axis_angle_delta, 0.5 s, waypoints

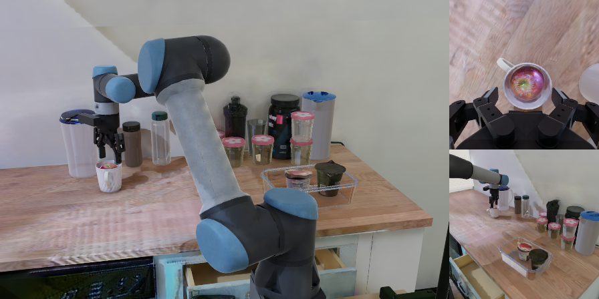R 637 397 106, -7 2 -100, 83 56 -4, 85. Camera -929 338 710, 92 -19 -35, -20 -98 0

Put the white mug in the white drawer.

position: 1.1 -1.5 0.1; rotation: 0.40 0.91 -0.03 9.5; gripper: 8.5
